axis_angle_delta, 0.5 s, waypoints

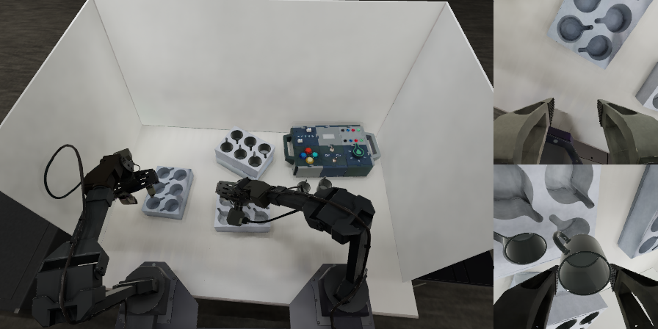R 329 54 131, 34 39 -85, 5 90 43, 50. L 263 323 242, 1 -1 -100, 39 -92 1, 46. Camera -104 -24 1030, 53 2 -85, 0 -100 -2

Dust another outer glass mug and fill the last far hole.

right position: -0.4 0.4 -0.5; rotation: -0.68 0.51 0.53 1.8; gripper: 3.6
left position: 0.0 0.0 0.0; rotation: -0.44 0.64 0.63 0.1; gripper: 4.6
